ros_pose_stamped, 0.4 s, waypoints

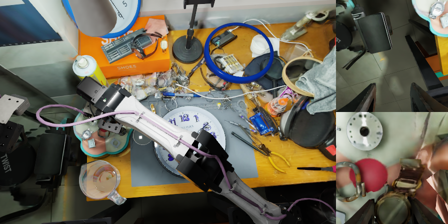R 341 161 28, 6 22 -97, 93 -37 -3, 36. L 269 376 188, -1 0 -100, -34 -94 0, 35. Camera 146 -1 760, 27 -2 -96, -8 -100 0
right_pose: {position: {x: 0.3405, y: 0.1613, z: 0.0280}, orientation: {x: -0.823, y: -0.557, z: -0.086, w: 0.076}}
right_gripper: {position: 0.0364}
left_pose: {position: {x: 0.2689, y: 0.3763, z: 0.1881}, orientation: {x: 0.985, y: -0.174, z: -0.004, w: 0.001}}
left_gripper: {position: 0.0348}

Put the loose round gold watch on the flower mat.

right_pose: {position: {x: 0.3445, y: 0.1660, z: 0.0289}, orientation: {x: -0.821, y: -0.556, z: -0.098, w: 0.081}}
right_gripper: {position: 0.0514}
left_pose: {position: {x: 0.2689, y: 0.3762, z: 0.1882}, orientation: {x: 0.985, y: -0.174, z: -0.005, w: 0.001}}
left_gripper: {position: 0.0349}
